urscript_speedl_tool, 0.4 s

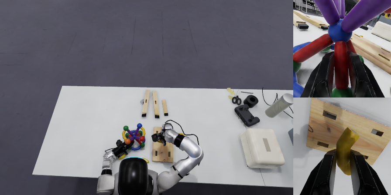R 97 1041 355, -7 100 -3, -23 1 97, 16. L -93 1132 382, 82 0 58, 55 -33 -77, 17. Camera 1184, 0 84 54, 100 0 0

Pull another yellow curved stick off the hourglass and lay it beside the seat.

speedl(in_tool([-0.124, 0.008, 0.061, 0.00, -0.06, -0.01]), a=5) # right
rq_move(255) # right
speedl(in_tool([0.000, 0.000, 0.000, 0.00, 0.00, 0.00]), a=5) # left
rq_move(255) # left
